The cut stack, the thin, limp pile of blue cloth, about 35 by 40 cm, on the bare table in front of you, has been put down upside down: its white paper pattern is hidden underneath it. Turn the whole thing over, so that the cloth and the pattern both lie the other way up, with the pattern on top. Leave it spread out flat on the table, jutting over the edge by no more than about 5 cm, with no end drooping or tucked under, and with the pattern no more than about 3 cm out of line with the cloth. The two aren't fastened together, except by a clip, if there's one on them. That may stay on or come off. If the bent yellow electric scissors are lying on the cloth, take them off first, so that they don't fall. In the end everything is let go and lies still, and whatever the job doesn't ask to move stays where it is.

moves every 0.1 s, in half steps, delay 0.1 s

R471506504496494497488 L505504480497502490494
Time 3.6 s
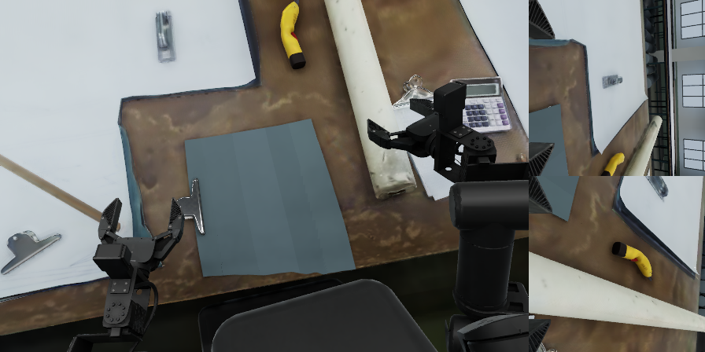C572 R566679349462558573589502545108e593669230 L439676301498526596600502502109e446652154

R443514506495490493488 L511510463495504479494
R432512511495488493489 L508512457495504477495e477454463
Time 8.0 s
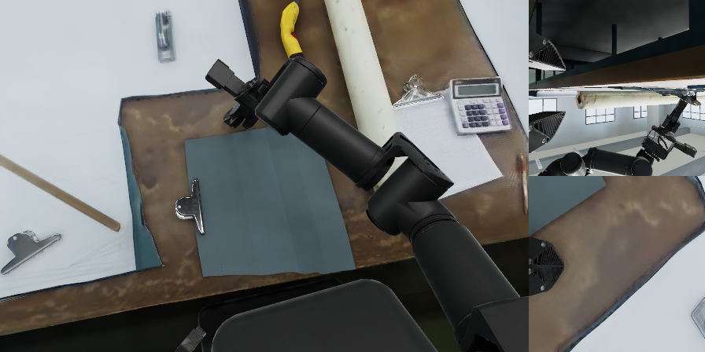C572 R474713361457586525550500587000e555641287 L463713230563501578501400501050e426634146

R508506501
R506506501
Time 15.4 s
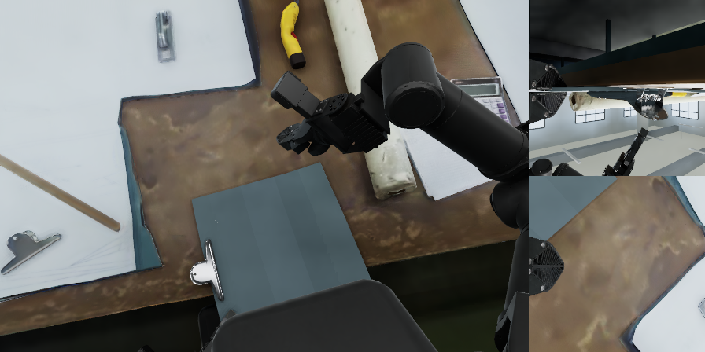C572 R509681332457587525550500587000e602628285 L482714239558502582501400501005e439638144

R565492541504504503500 L498470502495500525496
R564492535504504503500e556458477 L497470504495500525496
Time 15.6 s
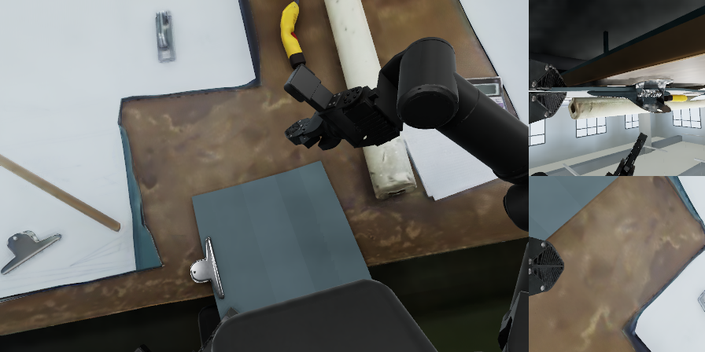C572 R515680335456586526551500586000e606626283 L482711240557509581510401504005e439634141

R564492537e556454477 L497470508493502525496
R569494540504504501500 L497468510495502524496
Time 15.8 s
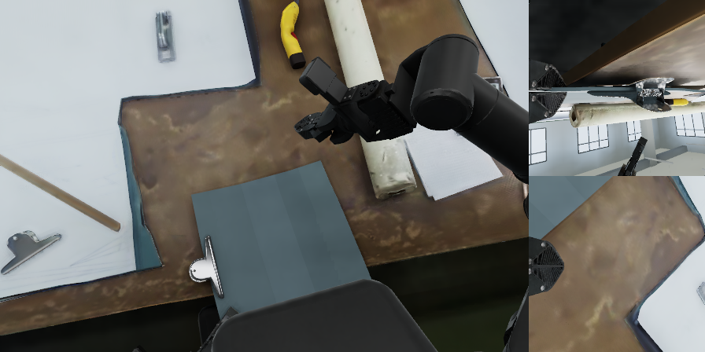C572 R522679340455585527552500586000e613622280 L482708241556518581521403507005e439628139

R564492537 L496468512495504525496
R566492535502504502500 L496468516494504527496
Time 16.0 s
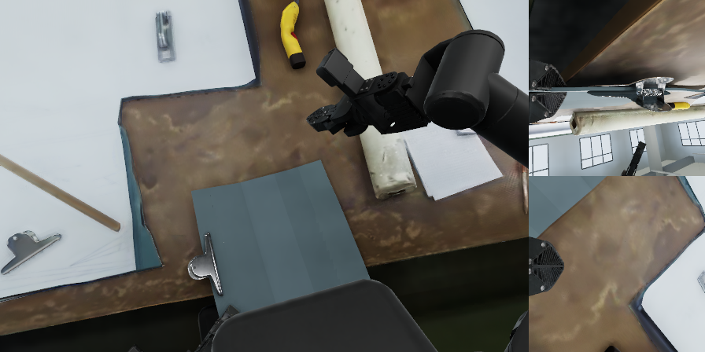C572 R528678343454584528552500585000e617619277 L481706242555526579530405509004e438624137

R562492535 L496468518495504525497
R564484531504504503500 L498468518496504526497
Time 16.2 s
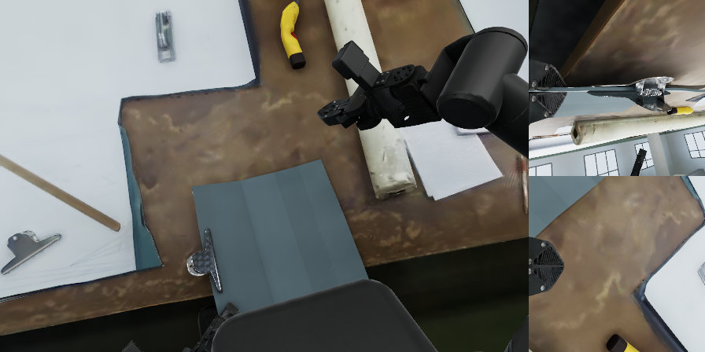C572 R533677346454584529553500585000e619617276 L481704243554531578537408511004e438621136

R565474527503504505500 L497466520496506526497
R563474525504504503500 L497466520495506524497
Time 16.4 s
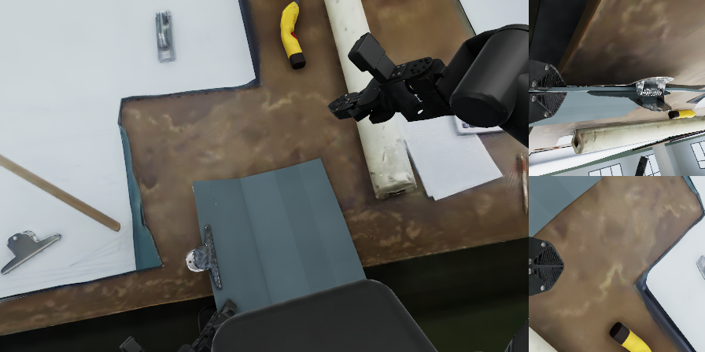C572 R540674349452583530554500584000e623614272 L481701245551540576548413513004e437617135

R558468520504504503500 L497466524497506524497
R558456516503504505500 L496464528499508524497
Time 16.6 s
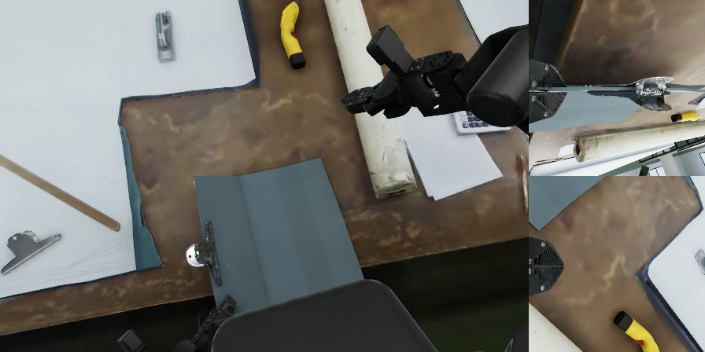C572 R544673350452582531554500584000e626612270 L481699247550544575554417513004e437615135

R558454516504506503500 L496464528499508524497
R558452518506506503500 L494462531499510524497
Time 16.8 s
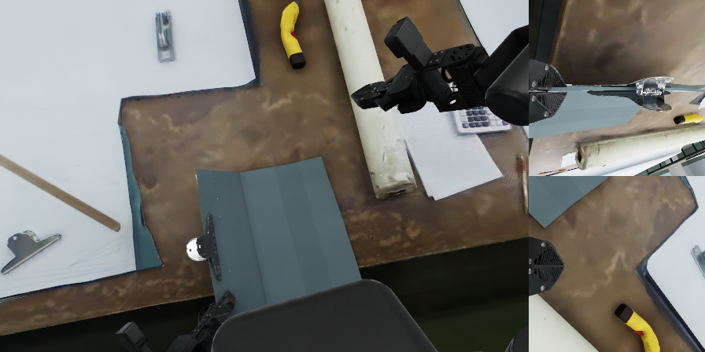C572 R550668351451581532555500583000e628609267 L480696249548550573561422513004e435614135

R556450516505504505500 L495460536499514522497
R560452516503504505500 L494458542501514522497
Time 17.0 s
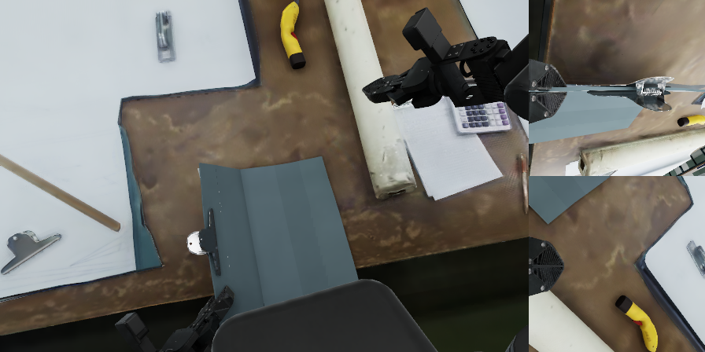C572 R556663353450580534556500583000e631606263 L480692252546556569569429512004e431615136

R537472511 L491452549503516525497
R515490508 L490446559504520527497
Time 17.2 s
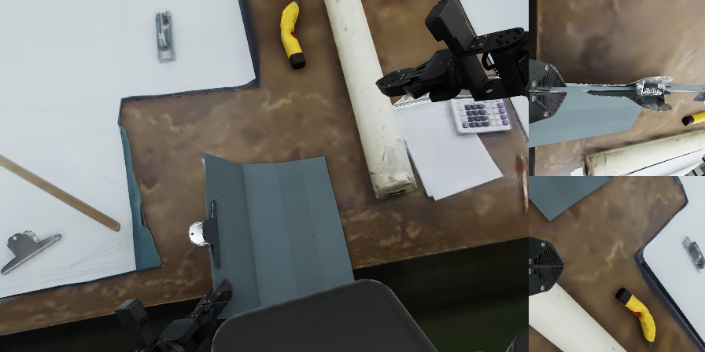C572 R561659354450579535557500582000e632604261 L479689256544561566575435509004e426620140

L491456549505518521497e423548558
L491456551507518521497e413548579
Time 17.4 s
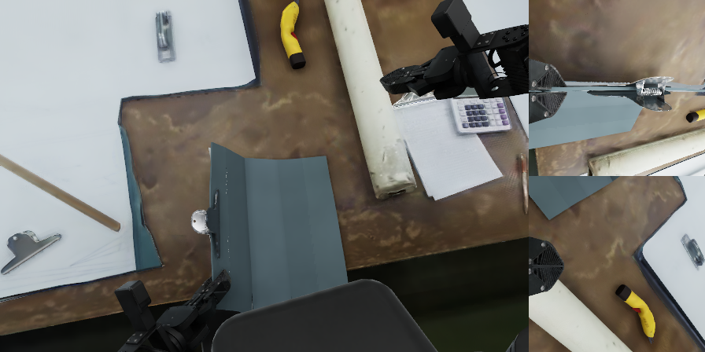C572 R561659354450579535557500582000e632604261 L479684261544564563581441504004e418625146

L488456555505520525497
L491456553507518521497
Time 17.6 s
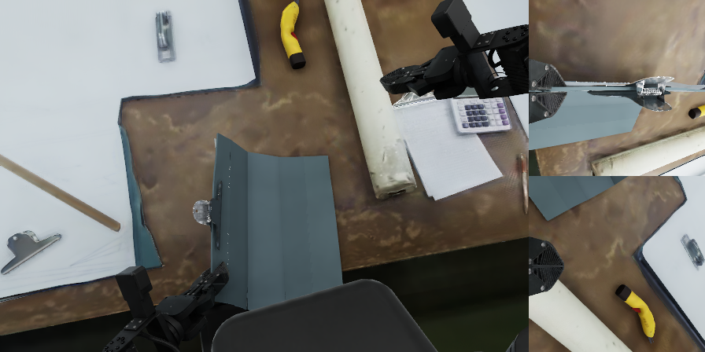C572 R561659354450579535557500582000e632604261 L478683263543567560584445501004e412628152

L488456557507518519497
L486458561505520521497
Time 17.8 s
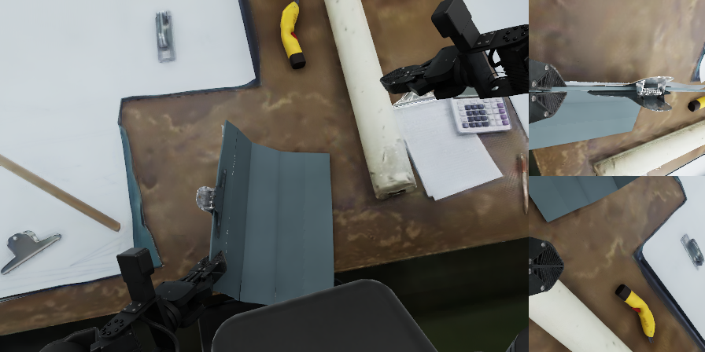C572 R561659354450579535557500582000e632604261 L477678269543570557588452493004e399631167

L486460559509518519497
L483460562510520517497
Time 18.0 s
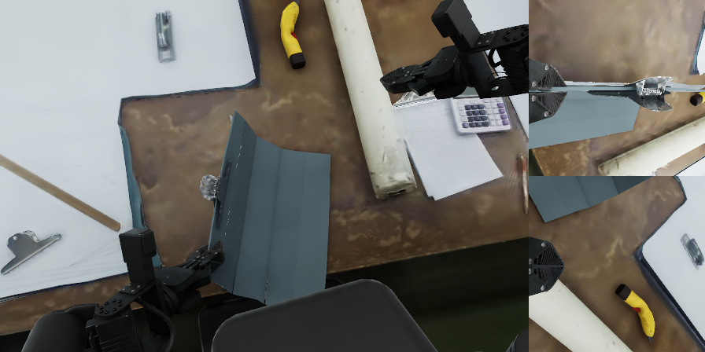C572 R561659354450579535557500582000e632604261 L476675273542572556590457488004e393629177

L487460563508522515497
L481460566510520517497e453416605
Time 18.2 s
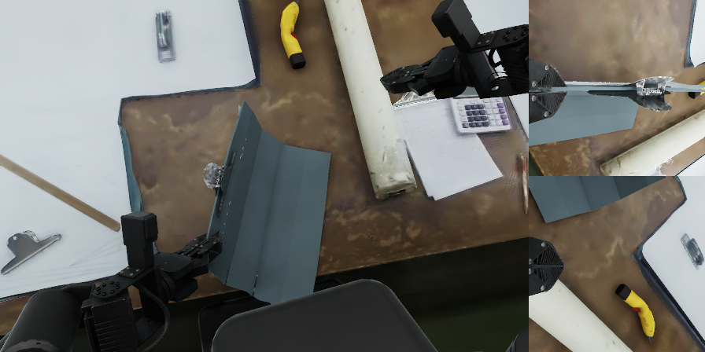C572 R561659354450579535557500582000e632604261 L476672278543573553590462480004e386623188

L481460566508520515497e480468584
L482458570510524514497
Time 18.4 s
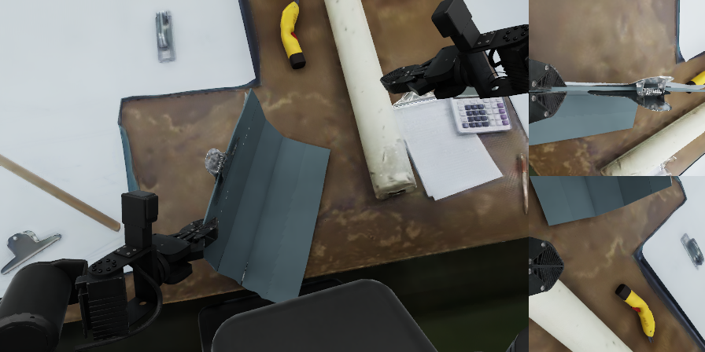C572 R561659354450579535557500582000e632604261 L474669283542575551590468472004e382617200

L485454577513524512497
L485446583513524512497
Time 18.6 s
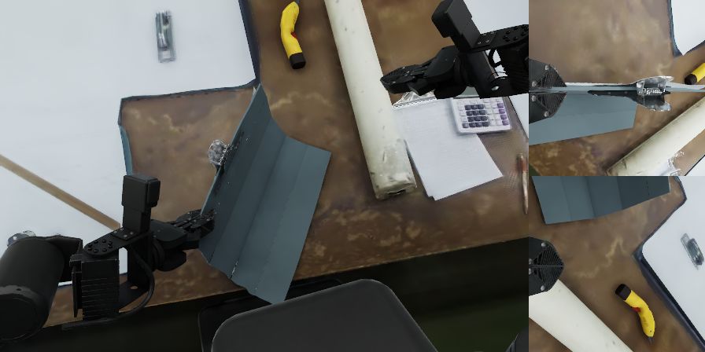C572 R561659354450579535557500582000e632604261 L473667287543576549589471465004e383620205

L487448579511524512497
L486452573511520512497
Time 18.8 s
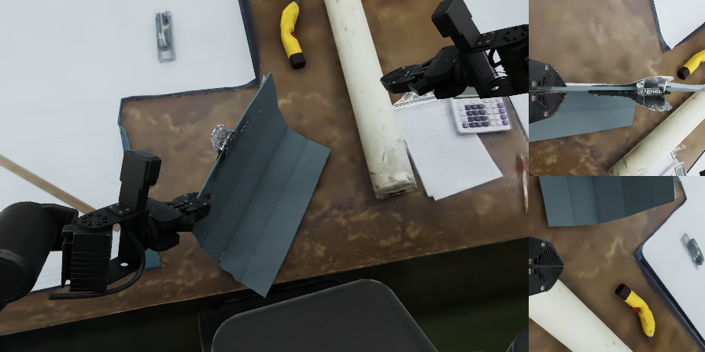C572 R561659354450579535557500582000e632604261 L471663294545577546587476456004e385624215

L486456571511520510497
L486458573511522510497
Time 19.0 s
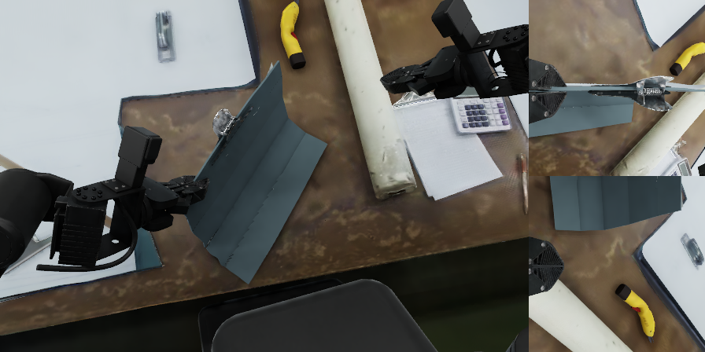C572 R561659354450579535557500582000e632604261 L470659300545577545584481448004e387625224

L486458571509522509497
L489460569509522507497e522478574
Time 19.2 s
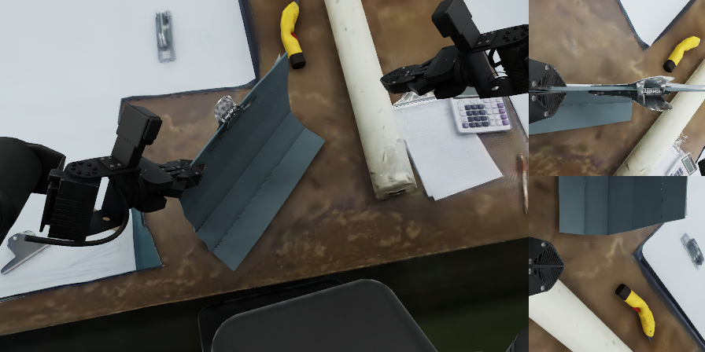C572 R561659354450579535557500582000e632604261 L468655308546578543578487439004e390625234

L486462571509522507497e523474566
L485462569509522507497
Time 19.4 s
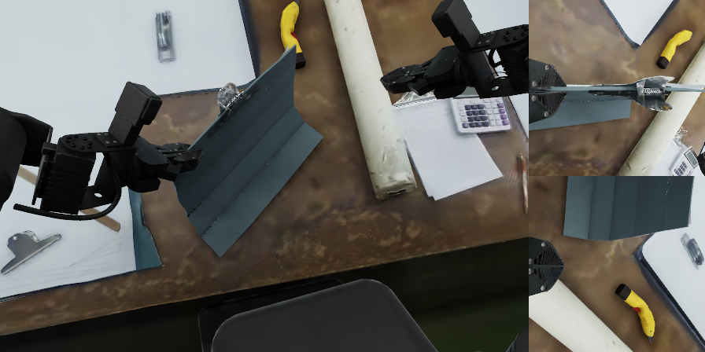C572 R561659354450579535557500582000e632604261 L467653313547578541574490434004e392623239

L489462569509522505497
L487464569511524506497
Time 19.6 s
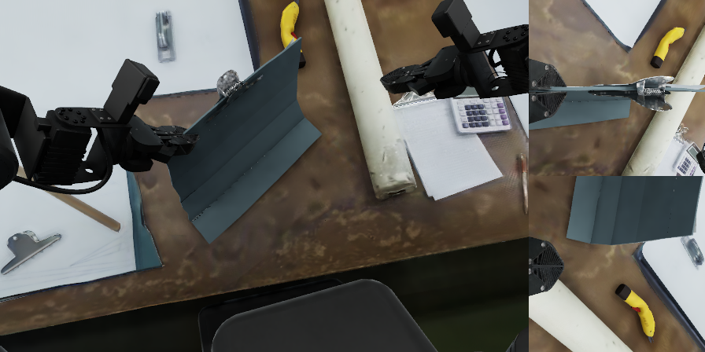C572 R561659354450579535557500582000e632604261 L465651320548578539569493428004e393621243

L487466569511526508497e487428508
L482466570513528508497e487422508
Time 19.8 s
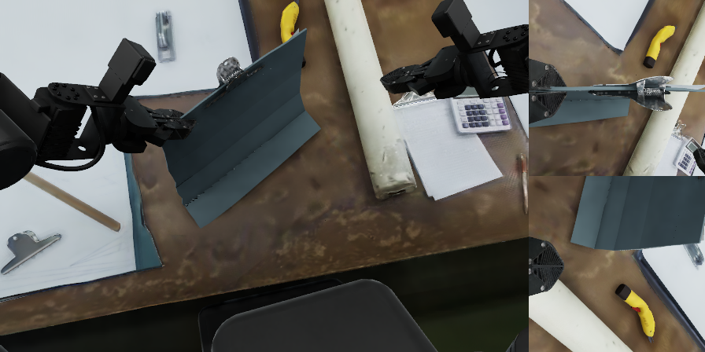C572 R561659354450579535557500582000e632604261 L465647328551578536561497421004e393614245

L476470573513526508497
L479476568509524507497
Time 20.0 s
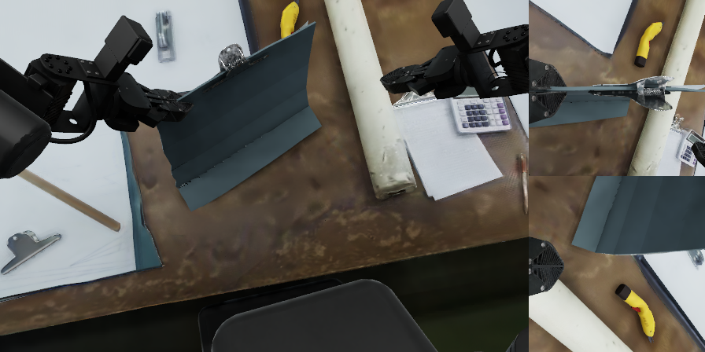C572 R561659354450579535557500582000e632604261 L463645333552578535555501416004e392609246

L481476568509522507497
L482472570511522506497
